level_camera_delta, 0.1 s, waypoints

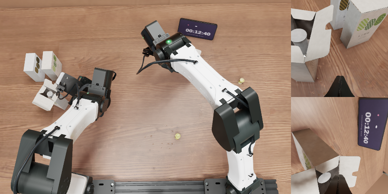R 116 768 420, 38 79 49, 27 -60 75, 0. L -270 811 307, -70 56 45, 44 -15 88, 0. Camera 905, -1 95 32, 100 1 0

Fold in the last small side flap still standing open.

R530476495499490523500 L500500500500500500500
